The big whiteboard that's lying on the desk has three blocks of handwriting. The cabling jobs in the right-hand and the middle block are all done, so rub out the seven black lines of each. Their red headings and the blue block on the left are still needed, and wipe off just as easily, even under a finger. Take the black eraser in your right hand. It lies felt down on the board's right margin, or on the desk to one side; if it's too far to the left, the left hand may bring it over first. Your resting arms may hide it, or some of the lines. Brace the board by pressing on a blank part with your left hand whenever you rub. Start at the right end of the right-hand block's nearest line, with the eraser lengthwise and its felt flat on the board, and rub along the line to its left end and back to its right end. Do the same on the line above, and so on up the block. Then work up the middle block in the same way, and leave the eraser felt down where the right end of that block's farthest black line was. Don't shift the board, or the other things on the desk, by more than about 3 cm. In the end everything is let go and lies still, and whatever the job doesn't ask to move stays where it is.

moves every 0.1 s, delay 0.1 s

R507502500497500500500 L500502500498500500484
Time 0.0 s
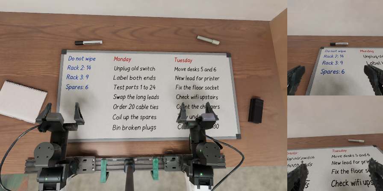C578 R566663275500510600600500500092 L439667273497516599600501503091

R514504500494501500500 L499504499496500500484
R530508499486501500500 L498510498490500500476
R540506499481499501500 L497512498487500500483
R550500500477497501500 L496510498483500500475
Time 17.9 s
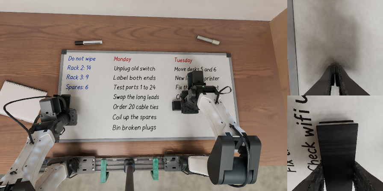C578 R569702278507600498502498400039 L432708268499595533600501502000

R562497496 L502514481492500499500
R548498500500494501490 L502513482492500499500
R544496504500494500490 L502513482493500499500
R548493504500496500490 L502513482493500499500
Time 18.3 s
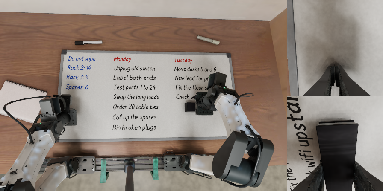C578 R588702276505600497499497400039 L432708268499595533600501502000

R549495504500496500490 L502514481492500499500
R550495504501496499490 L502514481492500499500
R549496507501496499490 L502514481492500499500
R549496509501496499490 L502514481492500499500
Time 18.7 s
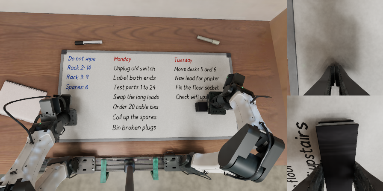C578 R602702277504600496500496400039 L432708268499595533600501502000

R546495510501497499490 L502514481492500499500
R531493521501497499490 L502513481492500499500
R518493534 L502513481492500499500
R510495532 L502513482493500499500
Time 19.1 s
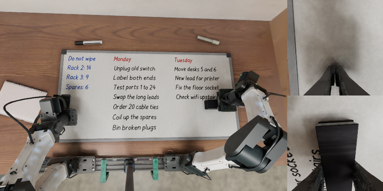C578 R612702283504600496502495400039 L432708268499595533600501502000

R491497525 L502513483493500499500
R474496518 L502514482492500499500
R469496515 L502514481492500499500
R462497510 L502513481492500499500
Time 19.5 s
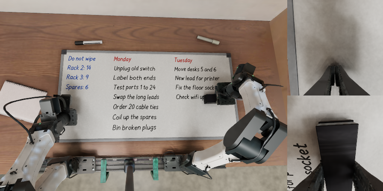C578 R606702289506600496506495400039 L432708268499595533600501502000

R460499502502503501490 L502513482493500499500
R456500499501503501490 L502513482493500499500
R453501498501503502490 L502514481492500499500
R453502497500504503490 L502514481492500499500
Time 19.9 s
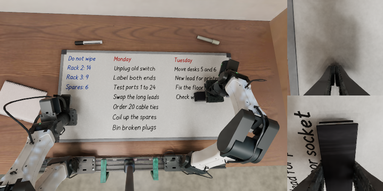C578 R596703291508600497505497400039 L432708268499595533600501502000

R445502496500504503490 L502514481492500499500
R447503496500503504490 L502514481492500499500
R450504494500504504490 L502514481492500499500
R441503495500504505490 L502514481492500499500
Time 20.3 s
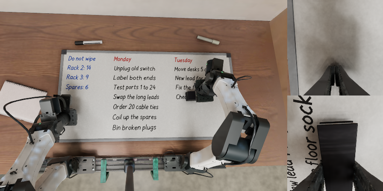C578 R586703291511599497506497400039 L432708268499595533600501502000

R446503493500504506490 L502513481492500499500
R463503493499505506490 L502513482492500499500
R471504493499505507490 L502513482493500499500
R469504494499503507490 L502513483493500499500
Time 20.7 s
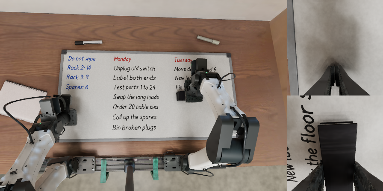C578 R573703291513599498505498400039 L432708268499595533600501502000

R471502494499503507490 L502514482492500499500
R473500494498503507490 L502514481492500499500
R475497494498502507490 L502513481493500499500
R478497496499502507490 L502513482493500499500
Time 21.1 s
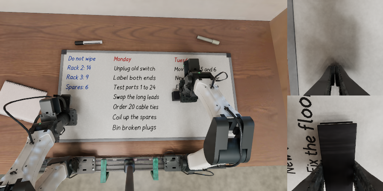C578 R567703290513599498504498400039 L432708268499595533600501502000

R481497497499502507490 L502514481492500499500
R482499498500502506490 L502514481492500499500
R483500498500501506490 L502514481492500499500
R485500498499501506490 L502514481492500499500
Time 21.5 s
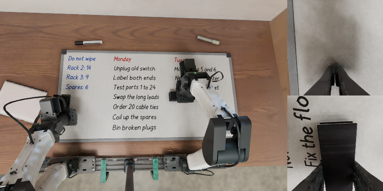C578 R564703290512599498503498400039 L432708268499595533600501502000

R489500497499501506490 L502514481492500499500
R490500498499501506490 L502513481492500499500
R490499497499501506490 L502513481492500499500
R500500500500500500490 L502513482493500499500
L502513482493500499500
R499499499 L502514482492500499500
L502514481492500499500
L502514481492500499500
L502513481492500499500
L502513482492500499500
L502513482493500499500
L502513483493500499500
L502513482492500499500
L502514481492500499500
L502513482493500499500
R505502498499500502490 L502513482493500499500
R511504496498501504490 L502514481492500499500
R519503494498501506490 L502514481492500499500
R527501493497501508490 L502514481492500499500
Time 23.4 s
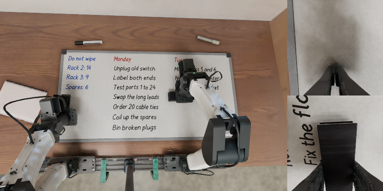C578 R565702290511599498503498400039 L432708268499595533600501502000

R538501492497501506490 L502514481492500499500
R542500493497499504490 L502514481492500499500
R542500495498498503490 L502513481492500499500
R543501498499497503490 L502513481492500499500
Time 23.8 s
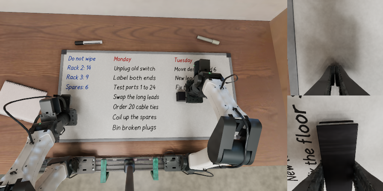C578 R577702289506600497500497400039 L432708268499595533600501502000

R546501499499497502490 L502513482493500499500
R547501500499497501490 L501513482493500499500
R548503500499497501490 L502514482492500499500
R549504501499497500490 L502514481492500499500
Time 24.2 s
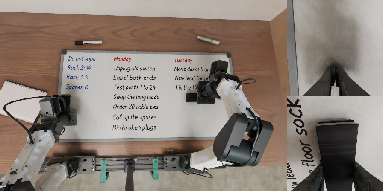C578 R590702289504600497500497400039 L432708268499595533600501502000

R550501500 L502514481492500499500
R565502503 L502513482493500499500
R572502507 L502513482492500499500
R554504504499497499490 L502514481492500499500
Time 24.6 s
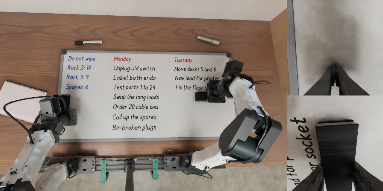C578 R599702290503600497499497400039 L432708268499595533600501502000

R547503519499496499490 L502513482492500499500
R540501530499497499490 L502513482493500499500
R536501531 L502513482493500499500
R521498531 L502514482492500499500
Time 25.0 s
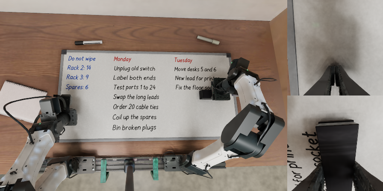C578 R604702293503600495501495400039 L432708268499595533600501502000

R503498533503498498490 L502514481492500499500
R485497519 L502513481492500499500
R470496517 L502513481492500499500
R461497510 L502513482493500499500
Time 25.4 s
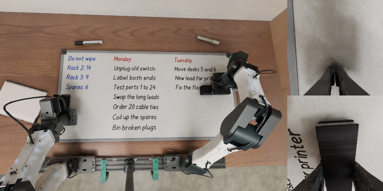C578 R602702300505600495504495400039 L432708268499595533600501502000

R460498505 L502513482493500499500
R457495499500503501490 L502514482492500499500
R454494497500503501490 L502514481492500499500
R454494497501503502490 L502514481492500499500
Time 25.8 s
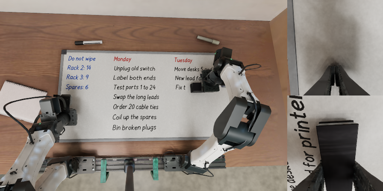C578 R591703302506600495505495400039 L432708268499595533600501502000

R454495497501503502490 L502513482492500499500
R455492498501503502490 L502513482492500499500
R454491499501503502490 L502513482493500499500
R454493499502504503490 L502512483493500500500
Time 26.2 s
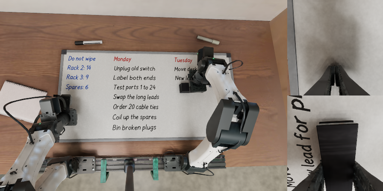C578 R575702302508600494506494400039 L432708268499595533600501502000

R454495499502504503490 L502513482493500499500
R455494498502504503490 L502514481492500499500
R484493497501504503490 L502514481492500499500
R513495497501504504490 L502514481492500499500
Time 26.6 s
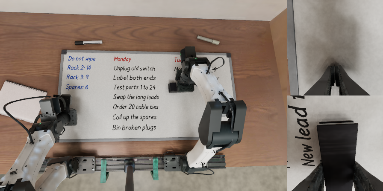C578 R562702301509600495506495400039 L432708268499595533600501502000

R534496498501503504490 L502514481492500499500
R545498497500502503490 L502514481492500499500
R547500497 L502514481492500499500
R545498498 L502513482492500499500
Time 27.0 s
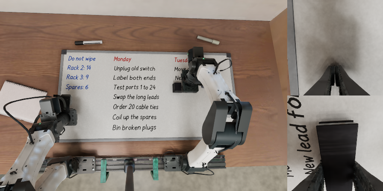C578 R574702301506600495500495400039 L432708268499595533600501502000

R545500499500498502490 L502513481492500499500
R546501500500497502490 L502513482493500499500
R547500502501497501490 L501513483493500499500
R549498503 L502514482492500499500
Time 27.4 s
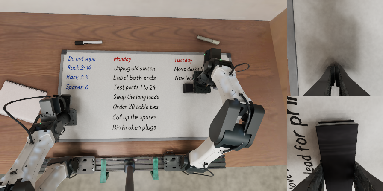C578 R587703301504600495501495400039 L432708268499595533600501502000

R550500503 L502514481492500499500
R550502503 L502513482493500499500
R550500504 L502513482493500499500
R551502506499498500490 L502514481492500499500
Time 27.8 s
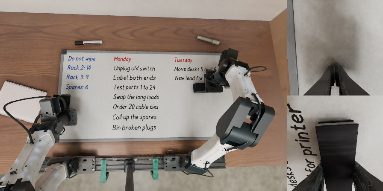C578 R600703302504600497501496400039 L432708268499595533600501502000

R552502507 L502514481492500499500
R538501519 L502514481492500499500
R523503530 L502514481492500499500
R513505528 L502514481492500499500
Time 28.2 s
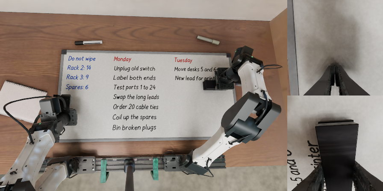C578 R612703308503600495502494400039 L432708268499595533600501502000

R494506521 L502513481492500499500
R474504514 L502513481492500499500
R465503513 L502513482493500499500
R453501510 L502513482493500499500
